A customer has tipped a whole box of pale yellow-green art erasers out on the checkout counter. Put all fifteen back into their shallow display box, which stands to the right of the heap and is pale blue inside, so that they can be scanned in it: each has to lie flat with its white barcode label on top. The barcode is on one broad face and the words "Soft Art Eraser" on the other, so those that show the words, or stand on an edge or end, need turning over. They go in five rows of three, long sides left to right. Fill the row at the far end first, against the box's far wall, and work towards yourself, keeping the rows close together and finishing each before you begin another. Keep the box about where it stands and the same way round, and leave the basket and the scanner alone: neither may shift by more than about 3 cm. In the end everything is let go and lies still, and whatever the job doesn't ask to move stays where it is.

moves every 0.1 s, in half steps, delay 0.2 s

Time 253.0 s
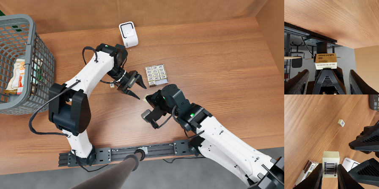C571 R509665305441569542445428542019 L503657310571558461553491584051

R526510573475540487500 L433520483532496504500
R528512579475542487500 L431518483536494504500
R530514582475542487500 L431518483538494504500
R530516582475540487500 L431520483536494506500
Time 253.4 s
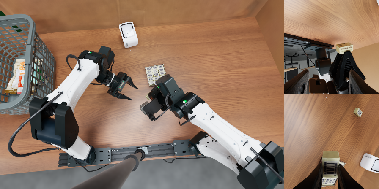C571 R513672313457583537446444563019 L492657308573564476549475584051

R532518582477540487500 L433522483538494508500
R532520582477540485500 L433522485540492510500
R532522582475540485500 L433522485539492512500
R534524584475540485500 L431522487539490514500
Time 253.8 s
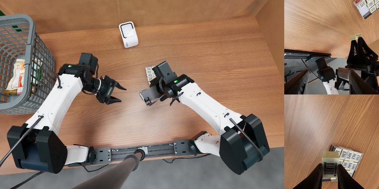C571 R518679323474592528456463582019 L481657306573568498544456578051

R534528584475540483500 L433524487539490516500
R534534580475540483500 L433524487541490518500
R531536566477536481500 L435524487539488520500
R529536552477532481500 L434524489539488522500
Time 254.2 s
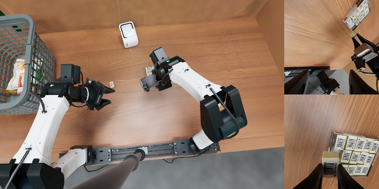C571 R523686334490599513469485594019 L469656305568570523540439568051

R514520535487522487500 L436524491537488524500
R503506526496514494500 L438524491535488526500
R501494518500508498500 L438524491535488528500
R499490518 L440524491533486530500
